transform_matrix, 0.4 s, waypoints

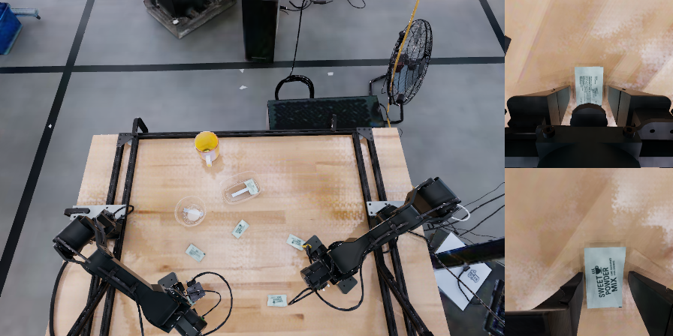R -127 -252 12, 0 -1 -100, 78 62 0, 39. L -235 193 12, -1 0 -100, 85 52 0, 43. Camera -211 -28 996, 40 0 -91, -2 -100 -1
right matrix: -0.621 0.784 0.003 -0.127 0.784 0.621 -0.008 -0.252 -0.008 -0.003 -1.000 0.012; gripper: 0.039
left matrix: -0.524 0.852 -0.005 -0.235 0.852 0.524 0.004 0.193 0.006 -0.003 -1.000 0.012; gripper: 0.043

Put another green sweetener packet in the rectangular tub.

right matrix: -0.623 0.783 0.005 -0.127 0.782 0.623 -0.010 -0.253 -0.011 -0.003 -1.000 0.011; gripper: 0.026
left matrix: -0.524 0.852 -0.002 -0.235 0.852 0.524 0.011 0.194 0.011 0.005 -1.000 0.010; gripper: 0.030
